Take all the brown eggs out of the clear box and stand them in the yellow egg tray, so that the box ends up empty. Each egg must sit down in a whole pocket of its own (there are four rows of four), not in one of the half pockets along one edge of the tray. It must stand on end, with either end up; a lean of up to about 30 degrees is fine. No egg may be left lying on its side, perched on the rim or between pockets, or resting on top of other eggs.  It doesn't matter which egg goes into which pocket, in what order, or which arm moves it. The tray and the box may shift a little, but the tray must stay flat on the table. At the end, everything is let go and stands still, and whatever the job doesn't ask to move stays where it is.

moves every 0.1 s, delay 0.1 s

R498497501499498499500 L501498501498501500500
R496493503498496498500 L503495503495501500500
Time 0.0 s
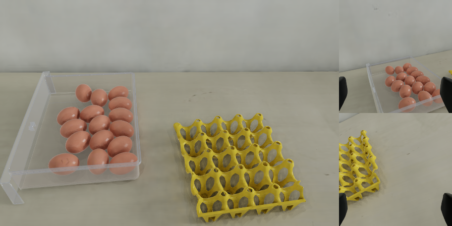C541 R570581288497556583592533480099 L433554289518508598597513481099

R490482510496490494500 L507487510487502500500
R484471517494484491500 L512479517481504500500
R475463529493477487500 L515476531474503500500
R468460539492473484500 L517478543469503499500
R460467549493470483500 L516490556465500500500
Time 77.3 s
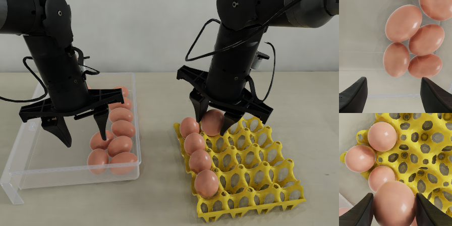C541 R517586337492599509581511443042 L458590332510599495597491521055

R507502502499501497500 L499498501
R507502503 L499498501
R506502503 L499498502
R506502503 L499498502
R506502503 L500498501
R506502502 L500498501
R506503502 L500498501
R506502502 L500498501
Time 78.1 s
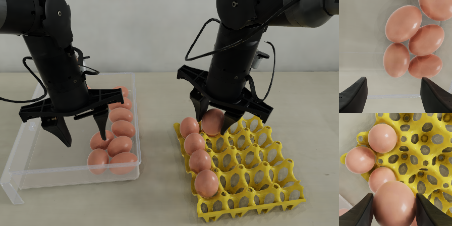C541 R517586338493599509582511443042 L458590332510599496597491521055

R505502501 L500498501
R505501501 L500498501
R505501501 L500498501
R505501501 L500498501
R505502501
R505502501
R504501501
R503501501
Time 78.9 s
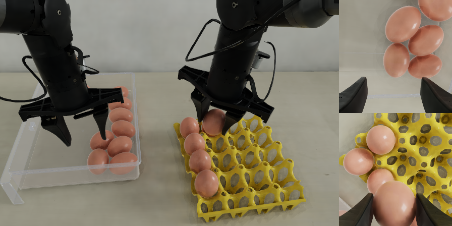C541 R518586338494599509582510443042 L458590333510599496598491520055

R503501501
R503501501
R503501501
R503501501
R502501501
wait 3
R502502502 L500507500501501500500
R504505504499501499500 L500514500502501501500
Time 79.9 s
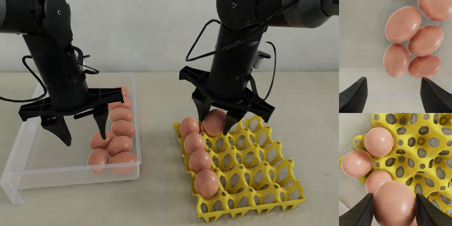C541 R518586338495599509581509443042 L458590333510599496598491520055

R507511509497500498500 L500522500503502502500
R510516512496500498500 L500527499503502502500
R509520510495499498500 L500531499
R506522506495499498500 L500534499
R502522502495499498500 L499534499
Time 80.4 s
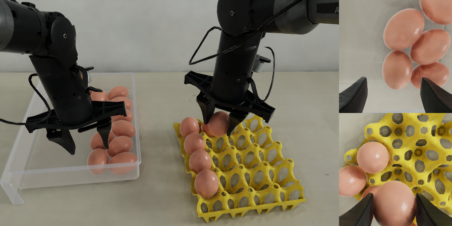C541 R521592342498600504581504441042 L458598333508600502598492518055

R499521500496499498500 L499532499
R499517499497499499500 L499527498
R499514499 L500523498
R498510500 L500518497
R498508501 L499516497
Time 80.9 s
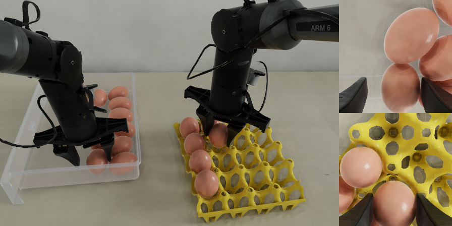C541 R522599342501600499581499441042 L458607333508600502598492518056

R498506500501499501514 L499512497498501501495
R498505500501499501510 L499509496498501501495
R498504499500499501505 L499507496498500501490
R499503499 L499507496498500500490
R499503499 L499507497498500500490
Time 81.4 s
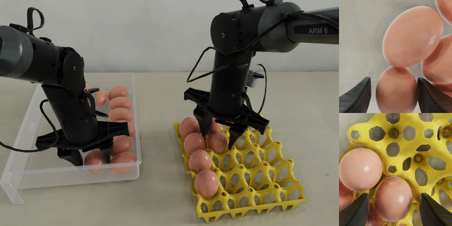C541 R522601342501600499581499441053 L458609333508600502598492517045

R499503499 L499507497498500500490
R498503499 L498506497498500501490
R498503499 L498506497498500501495
R498502499 L498506497498499500495
R498495499501499501500 L499500496498499500495
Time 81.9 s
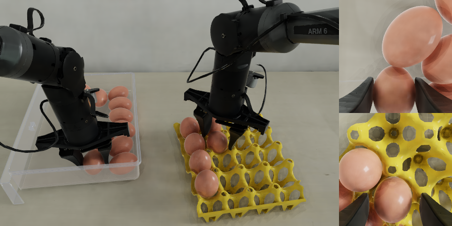C541 R522601342501600499581499441053 L458609333508600502598492517042

R498489499502499502500 L499494496498499500505
R496475498506498504500 L501475496497497498500
R493462496510496507500 L504457496496494496500
R482460493514491512500 L515449496491484489500
R471463490517486517500 L524450496487474482500
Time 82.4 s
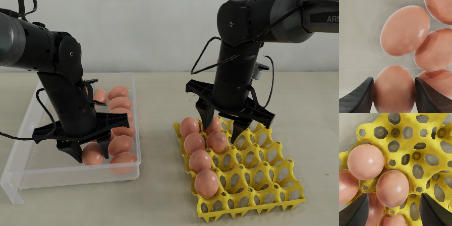C541 R522593342497600505582505443053 L460601333510600501598490519042

R460468485521480521508 L533463495482464474500
R453470482523476524508 L540473495479458469500
R450469481525474526500 L544479496478455466500
R449468481526474526500 L546481497477454465500
R454469484524477524500 L542484498479457468500
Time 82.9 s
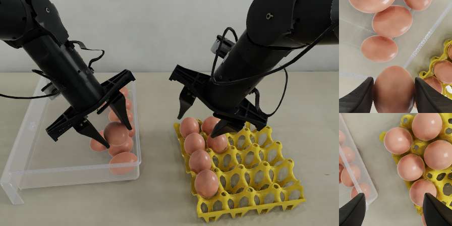C541 R507582334463590524587543475060 L474588332547588494567469567042

R460471486522480521500 L537485501482461471500
R472478490517486516500 L526488503487471479500
R481484493512492511500 L517490504492480486500
R490489497507497506500 L509493503495489492500
R495493499504499503500 L504496501497495495500
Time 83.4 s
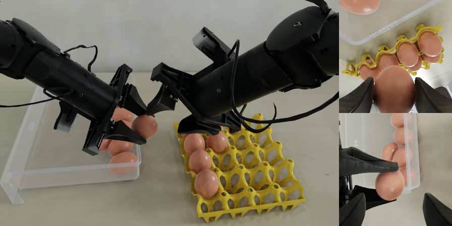C541 R494574329436570530575566506060 L486584332572570507521469593042

R498495499 L502498500498498497500
R499496499 L501498499
R499496499
R499496499
R499496499
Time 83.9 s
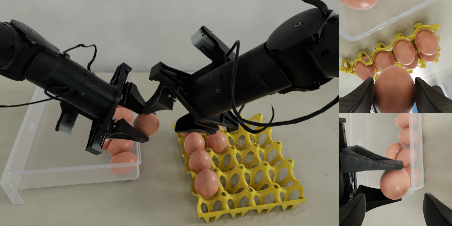C541 R493573329435569530574567508060 L486583332573568508518470594042

R499496499
R499496499
R499497500
R500498500
hold
hold
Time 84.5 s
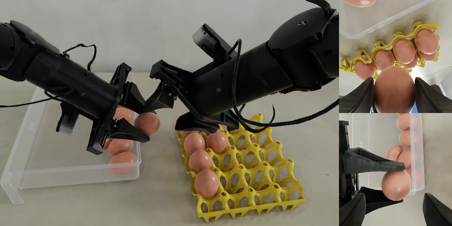C541 R494573329434568532574567508060 L487583332573567508517470594042

hold
hold
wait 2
R495506502
R491511504
R486518507
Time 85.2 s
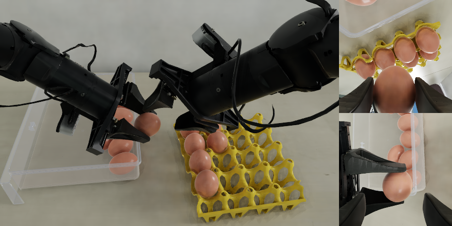C541 R493573329434568532573567508060 L487583332574567507518470594042

R483524509
R483521511
R483517511
R487511509
R490508508
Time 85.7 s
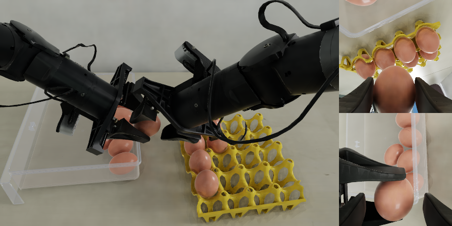C541 R487581331434568532574567508060 L487583332574567507518470594042

R494505506500500500495
R496503505500500500495
R497502503500500500490
R497502503500500500490
R498502503500500500490
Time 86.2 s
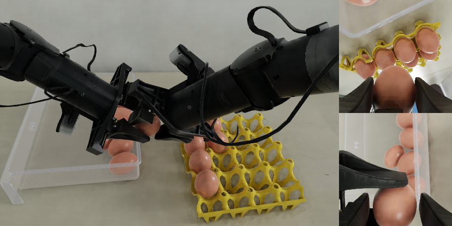C541 R485582332434568532574567508050 L487583332574567507518470594042

R498502503500500500490
R498501503500500500490
R498501502500500500490
R498501502500500500495
R498501503500500500495
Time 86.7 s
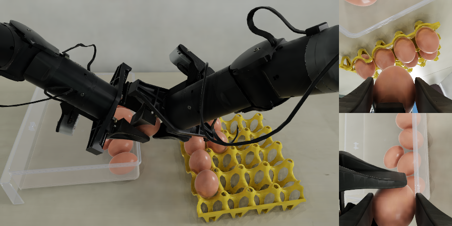C541 R485582332435568532574567508042 L487583332574567508517470594042

R498501503500500500495 L500500500500500500514
R498501503500500500505 L499500500500500500514
R502501502 L496499501500500500509
R506500501 L492498501
R515498497499500499500 L482496503501501501500
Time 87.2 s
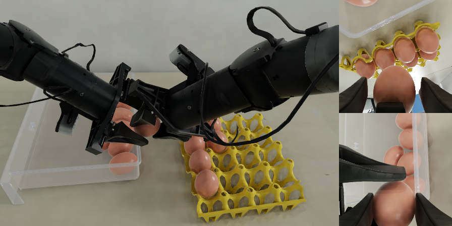C541 R485582333435568532574567508042 L486583332574567508517471594055

R525496494 L475496504502503502500
R530496493495504496500 L472499506507514506500
R530498492492506493500 L473501508512524510500
R529502491487511489500 L476505512520535516500
R530506491484514486500 L477511514525543520500
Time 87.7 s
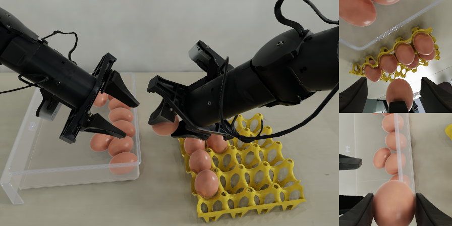C541 R495581332440573533578563501042 L477580335571571502533464587055

R531506493483516483500 L477515516529547523500
R531505494483517482500 L476516517532549524500
R532504494483517481500 L477516516532551525500
R532505493482518481500 L478515518531553525500
R533508493482518481500 L478514519527554525500
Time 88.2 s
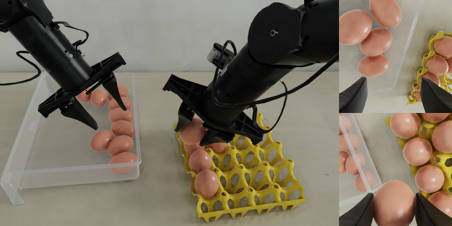C541 R507583329466591524586541470042 L467584341544590497586459529055

R534511492481518480500 L478513520524554525500
R531510492483516482500 L480512519520550523500
R529508493484515483500 L482511517516545521500
R522506495489511488500 L488508514512532516500
R517504497492508491500 L493506511509522511500
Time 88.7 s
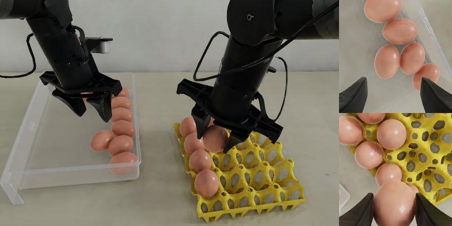C541 R517585326491599508583512446042 L459588346515599503589488457055

R513503499495504494500 L497504510506511505500
R510502500497502496500 L500503508504506502500
R509502500498502496500 L501503506503503501500
R507502501499502497500 L501503506503502501500
R507502501499502497500 L501503506503501501500
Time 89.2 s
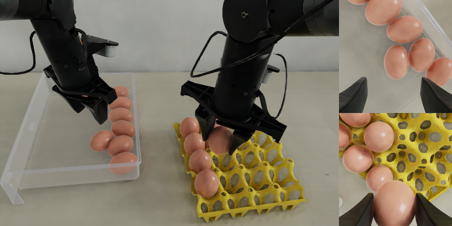C541 R519586326495600504582507443042 L458588347510599505583495445055

R507502501499501497500 L501504506
R506502501499501497500 L500504505
R506502501499501497500 L500504504
R506502500499501497500 L501504504
R506502500499501498500 L501503504
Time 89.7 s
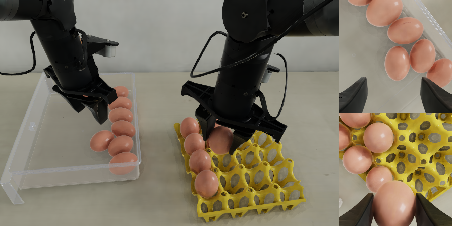C541 R519586326495600504582506443042 L458588348510599506583495445055

R506502500499501498500 L501503505
R506502500499501497500 L501503505
R506502500499501497500 L501503505
R506502500499501498500 L501503505
R506502500 L501503505
R506502500499501498500 L501503504
R506502500498502498500 L501502502
R506502500498502497500
